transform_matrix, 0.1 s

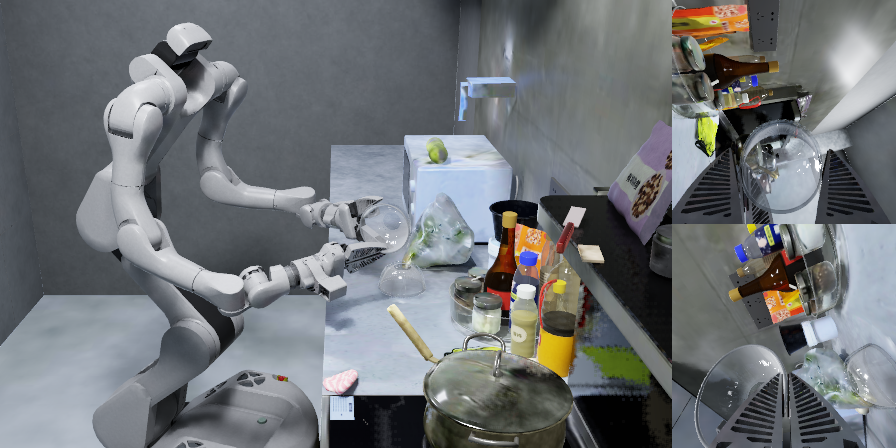R 543 -10 169, 69 72 11, -17 31 -94, 6. L 534 31 222, 77 -60 20, -26 0 97, 119. Camera 1023 -1664 864, -32 88 -34, 94 34 0
right matrix: 0.708 -0.168 0.686 0.543 -0.624 0.307 0.719 -0.010 -0.332 -0.937 0.113 0.169; gripper: 0.006
left matrix: 0.580 -0.255 0.774 0.534 0.800 -0.003 -0.600 0.031 0.155 0.967 0.203 0.222; gripper: 0.119

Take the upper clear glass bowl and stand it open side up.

right matrix: 0.711 -0.162 0.684 0.543 -0.628 0.292 0.722 -0.020 -0.316 -0.943 0.106 0.170; gripper: 0.000
left matrix: 0.580 -0.255 0.774 0.519 0.797 -0.018 -0.603 0.043 0.168 0.967 0.193 0.217; gripper: 0.120
